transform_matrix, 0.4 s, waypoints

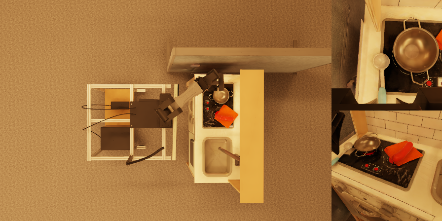R 226 146 57, 42 2 -91, 6 -100 1, 35. Camera -57 16 2009, 3 -1 -100, 100 0 3
matrix: 0.908 0.055 0.415 0.226 0.053 -0.998 0.016 0.146 0.415 0.007 -0.910 0.057; gripper: 0.035

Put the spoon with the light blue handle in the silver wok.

matrix: 0.909 0.040 0.415 0.217 0.046 -0.999 -0.004 0.151 0.415 0.023 -0.910 0.056; gripper: 0.036
